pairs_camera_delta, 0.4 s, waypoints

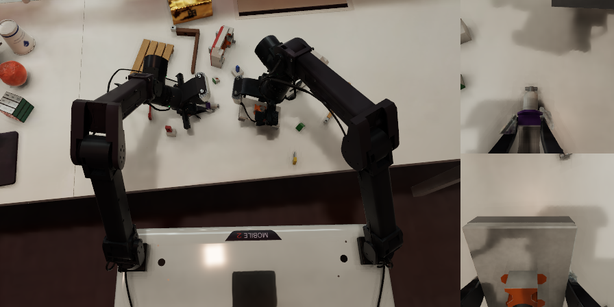R 84 -115 929, -27 43 86, 11 -88 47, 68. L -77 -139 983, 72 10 69, 17 93 -31, 21. Camera 902, -1 -33 -95

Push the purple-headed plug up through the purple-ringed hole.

R: position x=-26 y=-14 z=-14 rotation rx=-9.0 ry=-9.9 rz=+13.2 grip=-40 | L: position x=+10 y=-35 z=-26 rotation rx=+9.4 ry=+1.5 rz=-3.8 grip=-21
